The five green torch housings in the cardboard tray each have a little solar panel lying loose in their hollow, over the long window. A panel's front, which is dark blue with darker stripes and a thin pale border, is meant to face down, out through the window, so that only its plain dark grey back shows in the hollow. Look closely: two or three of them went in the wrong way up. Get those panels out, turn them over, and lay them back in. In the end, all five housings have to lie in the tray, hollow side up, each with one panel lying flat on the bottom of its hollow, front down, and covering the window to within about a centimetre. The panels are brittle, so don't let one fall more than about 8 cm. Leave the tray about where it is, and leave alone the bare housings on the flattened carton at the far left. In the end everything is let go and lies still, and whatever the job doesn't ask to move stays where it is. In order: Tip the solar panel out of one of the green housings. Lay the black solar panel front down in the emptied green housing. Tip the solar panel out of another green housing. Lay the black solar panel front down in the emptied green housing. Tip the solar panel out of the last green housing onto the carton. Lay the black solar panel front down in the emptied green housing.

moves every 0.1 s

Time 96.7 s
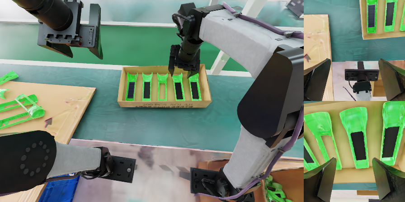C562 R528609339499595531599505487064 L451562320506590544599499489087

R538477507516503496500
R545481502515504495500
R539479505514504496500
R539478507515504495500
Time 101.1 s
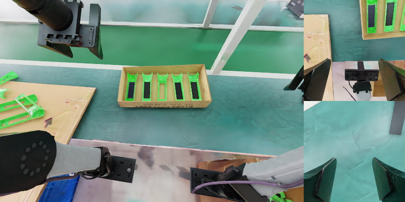C562 R654617322537577552584497445064 L451562320506590544599499489087

R545489508507501492500
R544491506506501493500
R545492507506501493500
R553493507507501493500
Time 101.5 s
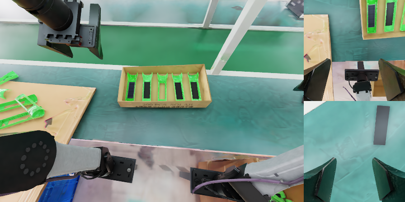C562 R666619322541575553582497442064 L451562320506590544599499489087

R542494503505501494500
R539498501504501495500
R535499503504501495500
R535500505503500496500
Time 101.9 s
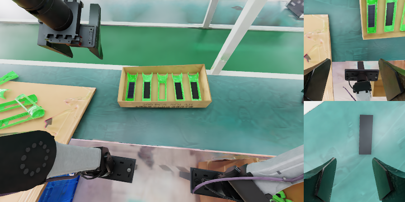C562 R676621321544573552579496439064 L451562320506590544599499489087

R528500502503500497500
R519502500501500498500
R511504500501499500500
R509505501500499500500
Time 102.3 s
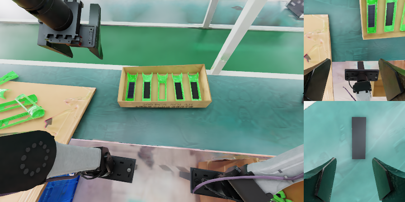C562 R680625320543574551578497438064 L451562320506590544599499489087

R509504501
R507503500500499500500
R507502500
R507503500500499500500
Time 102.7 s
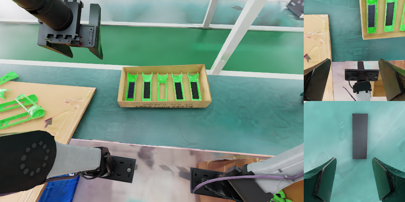C562 R680627319542576550578498438064 L451562320506590544599499489087

R507504501
R507504500
R507500501
R508498501
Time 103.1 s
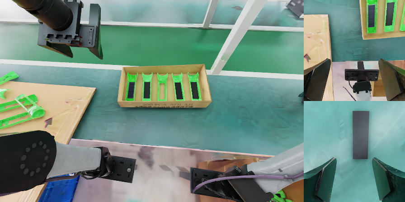C562 R679629319541577550578499438064 L451562320506590544599499489087

R508498501
R508498501
R508498501
R508498501
R507498502
R507496503
R506494504
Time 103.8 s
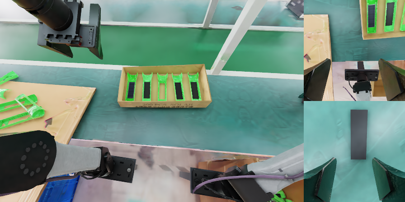C562 R680630319540577550579499438064 L451562320506590544599499489087

R505493504
R503495503
R502497502
R501498501
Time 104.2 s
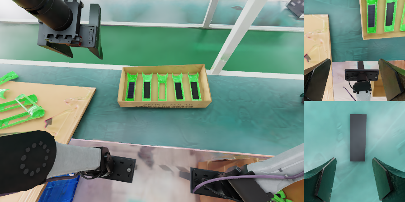C562 R681629319541576551579498439064 L451562320506590544599499489087

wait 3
R501502499500500501500
R503504499499501502500
R503505498
R502510496498501503500
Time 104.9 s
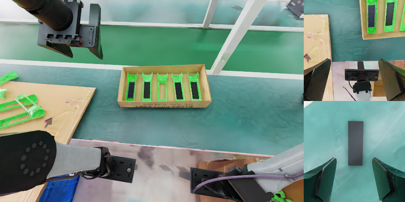C562 R684628321543574552579497439064 L451562320506590544599499489087

R498515493497501505500
R498515493497501505500
R495515493497501505500
R493515493497501505500
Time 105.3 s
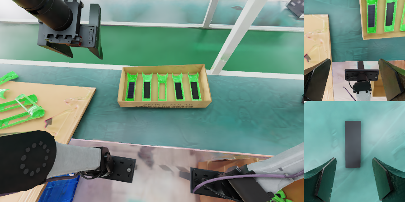C562 R685630320543574551579498438064 L451562320506590544599499489087

R492515494497500505500
R492518494497500506500
R491520494496500506500
R491520494496500506500
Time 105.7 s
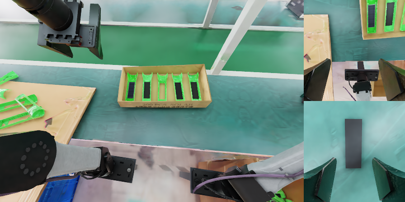C562 R684632320541576551579498438064 L451562320506590544599499489087

R492518494496500506500
R492516494497501505500
R492513494497501505494
R492511494497501504494
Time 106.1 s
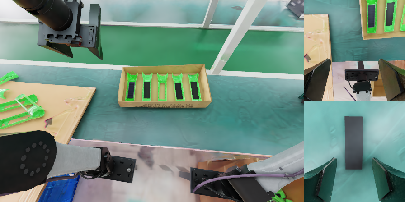C562 R684634320541576550579499438061 L451562320506590544599499489087

R492511494497500504488
R492511494497501504488
R492511494497501504488
R492511494497501504488
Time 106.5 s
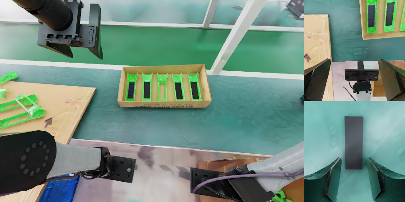C562 R684634320541576550579499438044 L451562320506590544599499489087

R493511494497501504488
R493511494497501504488
R494510495498500504488
R495508496498500503488
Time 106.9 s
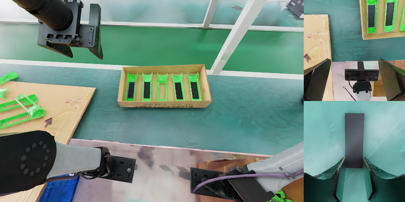C562 R683635319539577549579499438031 L451562320506590544599499489087

R496507496499501502488
R496507497499500502494
R500500500500500500494
R500500500500500500494
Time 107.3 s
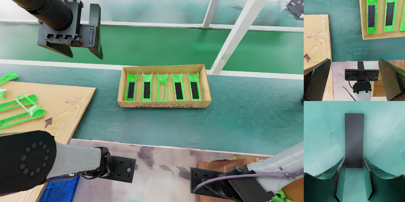C562 R683635319539577549579499438030 L451562320506590544599499489087

R500499500500500500504
R499498500
R499497500
R499496500
R499495500
R499496500
R500485500501500498500
R502474501502500496500
R503460502504500494500
R504447503505500492500
R494439504506499491500
R486431506507499490500
R475430508508498489500
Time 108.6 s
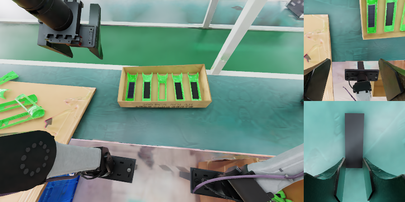C562 R679633317538579548579500438030 L451562320506590544599499489087

R472431511508497488500
R469437516509497489500
R468444518509497490500
R468450515508498491500
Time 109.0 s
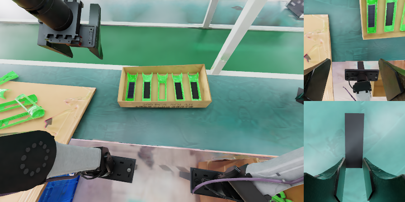C562 R666626317535579550581501442030 L451562320506590544599499489087

R468453512508498492500
R481454512508499491500
R481455513509499491500
R477456513508500491500
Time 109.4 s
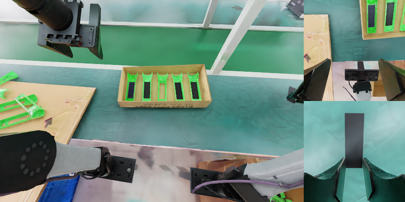C562 R652624317531580552584503445030 L451562320506590544599499489087

R467458511508499492500
R477457513508500492500
R479457512509500491500
R478459511508500492500
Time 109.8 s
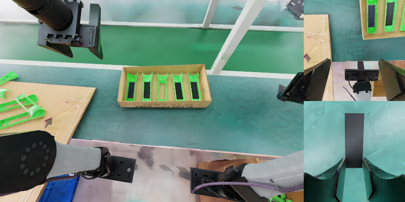C562 R640622317528580553585504448030 L451562320506590544599499489087

R468463508507500493500
R477462510507500493500
R476462510508500493500
R474463508508500494500
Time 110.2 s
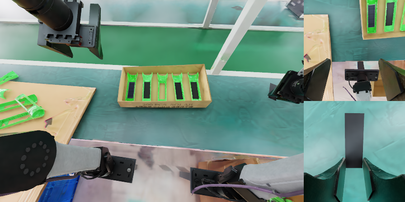C562 R629619318526580554587505451030 L451562320506590544599499489087

R466466506507500495500
R475465508507500494500
R474465508507500495500
R471468505507501496500
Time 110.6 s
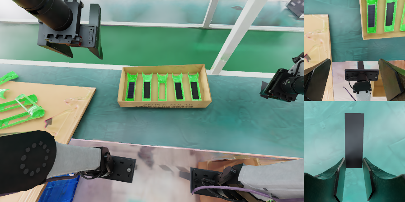C562 R620617319524580556589505454030 L451562320506590544599499489087

R462469502506500497500
R470470504506500497500
R472468504507500497500
R471469503507500497500
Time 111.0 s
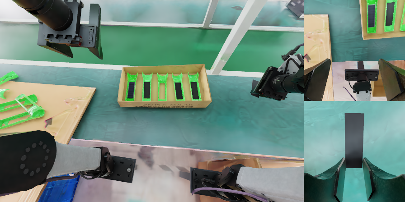C562 R607614319520580557590507458030 L451562320506590544599499489087

R463469501507500498500
R471469503507500498500
R471468504508500498500
R470468503508500498500
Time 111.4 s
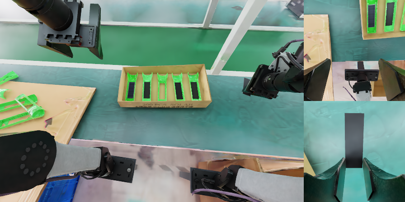C562 R596611319517579559592509462030 L451562320506590544599499489087

R463467501509499498500
R472469502509500498500
R473471503508501498500
R471473504507501498500
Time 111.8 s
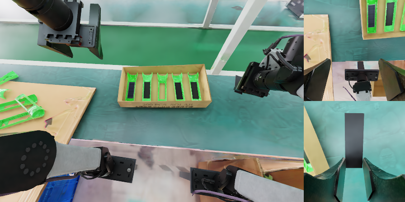C562 R585607319513578561593511466030 L451562320506590544599499489087

R462474504507500498500
R472474503508500498500
R474475503508501499500
R472476503507502499500
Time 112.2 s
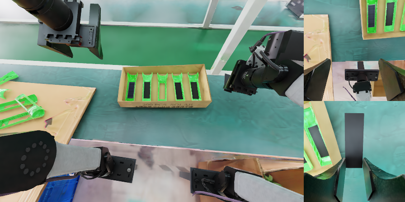C562 R573605320510578562595512471030 L451562320506590544599499489087

R463477505507501499500
R471476504508501499500
R475475505509502499500
R473475506509502499500
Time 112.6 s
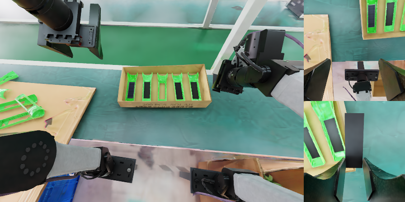C562 R562605321506579561596512475030 L451562320506590544599499489087

R464475508508501499500
R472475508508501499500
R474475510509502500500
R471474513509502500500
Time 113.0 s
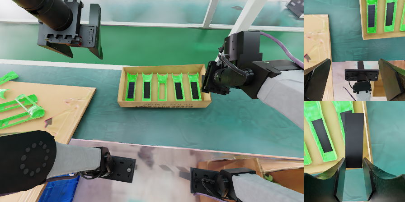C562 R552606320504579561597511479030 L451562320506590544599499489087

R463474516509501500500
R470475516508501501500
R472476515508502501500
R469477514507502501500
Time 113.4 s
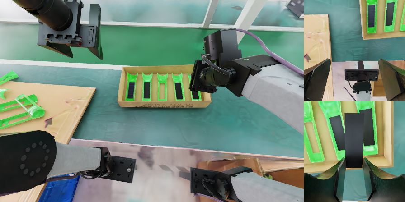C562 R539605321501580560598511484030 L451562320506590544599499489087

R461477515507500501500
R468477514508500501500
R470479514507501501500
R467479514507501501500
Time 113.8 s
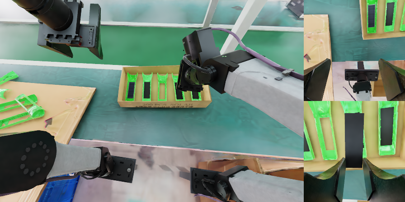C562 R529606322498580559599511489030 L451562320506590544599499489087

R460480516507500502500
R467480513507500502500
R469484513505501501500
R468488514504501500500
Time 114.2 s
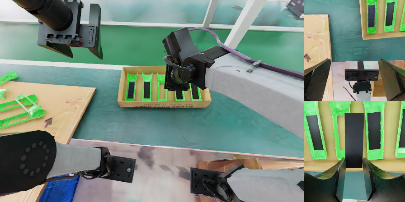C562 R516607324496582557599510494030 L451562320506590544599499489087

R468489515504500500500
R474498510503500500500
R486500509502502499500
R492497511503503499500
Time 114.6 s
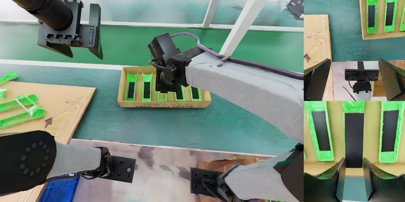C562 R510612324496584553600507497030 L451562320506590544599499489087

R493496512503503499500
R494493511504502500500
R494492511504502500500
R495491510505502500500
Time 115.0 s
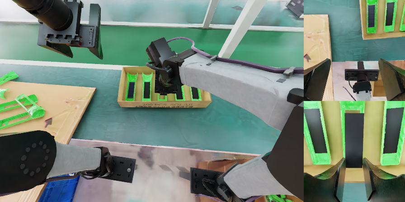C562 R510617324498587550600504496030 L451562320506590544599499489087

R495491511505502500500
R494490511505502500500
R494491511505502500500
R494491511505502500500
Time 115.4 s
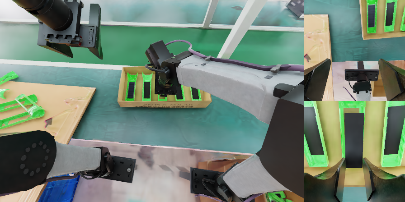C562 R510621324500588547600502496030 L451562320506590544599499489087

R494489511505502500500
R493487511506502501500
R493483511507502502500
R493482511507502502500
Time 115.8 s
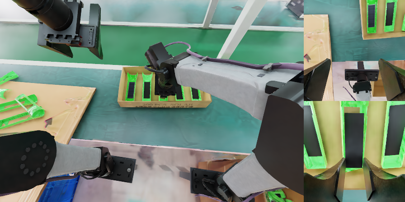C562 R510622324501589546600501496030 L451562320506590544599499489087

R493481511507502502500
R493481511507502502500
R494483510506502501500
R497487507505502501500
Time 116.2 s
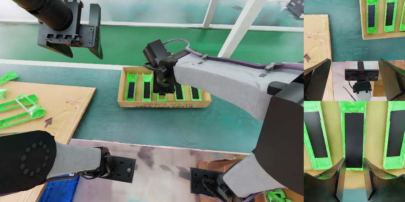C562 R508619326501587549600502495030 L451562320506590544599499489087

R500491504503501501500
R501495502
R500495501
R501495501
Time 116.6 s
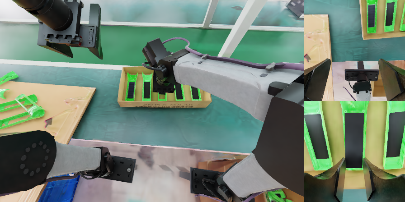C562 R508619326501587550600502494030 L451562320506590544599499489087

R500495501
R500495501
R500496501
R500496501
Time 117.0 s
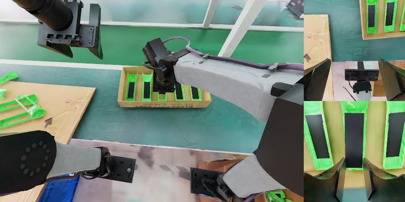C562 R508618326501586551600503494030 L451562320506590544599499489087

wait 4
R499502500
R499503501500499499500
R498503501500498498500
R498504502499497498500
R499504502
R500504502
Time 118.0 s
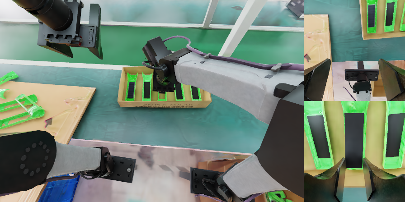C562 R508617326500586551600503495030 L451562320506590544599499489087

R500505502
R500505502
R499505501
R499505501
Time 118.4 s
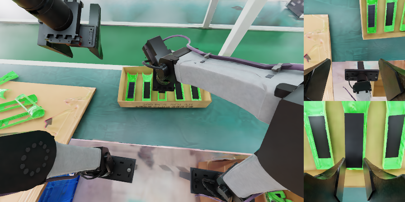C562 R508617327500586552600502496030 L451562320506590544599499489087

R500507500
R500507500
R500507499
R500506499
